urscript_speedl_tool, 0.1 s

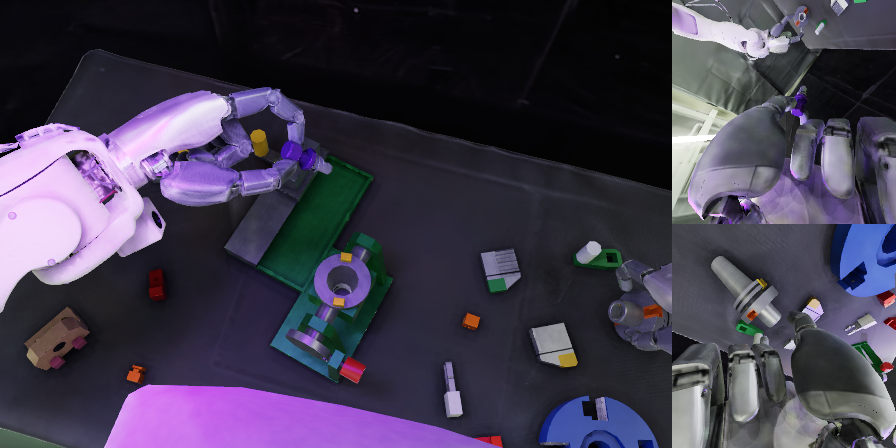R 386 715 186, -2 100 6, -11 6 -99, 50, tips -50 -63 202, -46 -122 202, -21 -75 99, -2 -79 92, 15 -87 82. L -40 469 275, 89 46 -7, 12 -8 99, 15, tips -42 85 194, -42 110 196, -20 75 102, 0 77 96, 19 83 84. Camera 796, 0 92 40, 100 0 0

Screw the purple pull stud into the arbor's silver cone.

speedl(in_tool([0.008, 0.003, 0.009, 0.00, 0.00, 0.00]), a=5) # right
rq_move(116) # right
set_thumb([0.000, 0.000, 0.000]) # right
set_index([0.000, 0.000, 0.000]) # right
set_middle([0.000, 0.000, 0.000]) # right
set_ring([0.000, 0.000, 0.000]) # right
set_little([0.000, 0.000, 0.000]) # right
speedl(in_tool([0.000, 0.000, 0.000, 0.00, 0.00, 0.00]), a=5) # left
rq_move(255) # left
set_thumb([0.000, 0.000, 0.000]) # left
set_index([0.000, 0.000, 0.000]) # left
set_middle([0.000, 0.000, 0.000]) # left
set_ring([0.000, 0.000, 0.000]) # left
set_little([0.000, 0.000, 0.000]) # left
